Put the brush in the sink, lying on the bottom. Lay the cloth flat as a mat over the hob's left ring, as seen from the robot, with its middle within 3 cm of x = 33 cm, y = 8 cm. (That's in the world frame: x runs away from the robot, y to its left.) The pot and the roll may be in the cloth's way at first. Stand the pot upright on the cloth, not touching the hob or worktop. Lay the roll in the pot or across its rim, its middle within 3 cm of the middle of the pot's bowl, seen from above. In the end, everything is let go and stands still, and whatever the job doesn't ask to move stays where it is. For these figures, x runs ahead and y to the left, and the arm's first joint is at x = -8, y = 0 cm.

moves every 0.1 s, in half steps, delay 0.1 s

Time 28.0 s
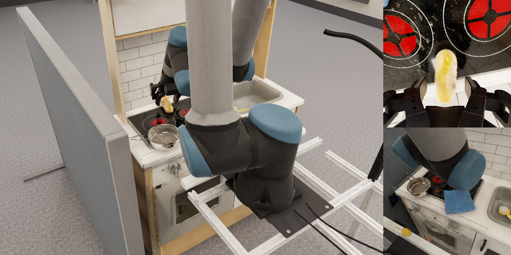C536 R478651494479592533407492463054

hold
hold
hold
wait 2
R500498500500500500460
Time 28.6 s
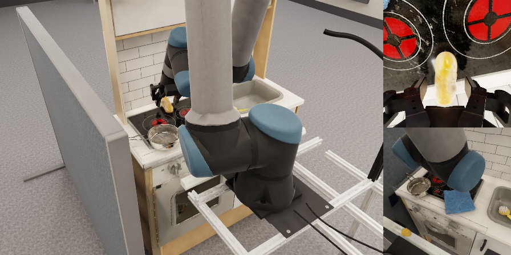C536 R478652494479592533407492463054

R500498500500500500460
R500498500500500500460
hold
R501498502500500500462
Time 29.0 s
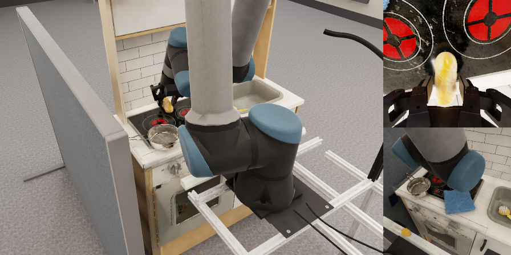C536 R478651494479592533407492463033

R500498500500500500472
R501500502500500500473
R501500502500500500473
R499484487
R500456459
R501442444
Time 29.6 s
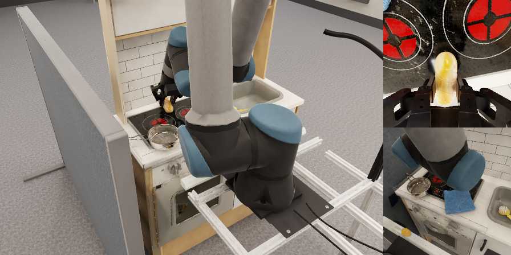C536 R478651493479592533407492463027

R502450449
R500466463
R501482477
R499492487
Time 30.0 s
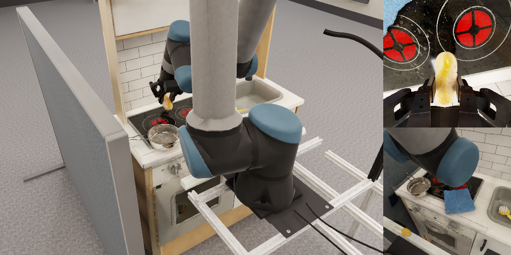C536 R478645488479592533407492463027

R501498493
R500500496
hold
hold
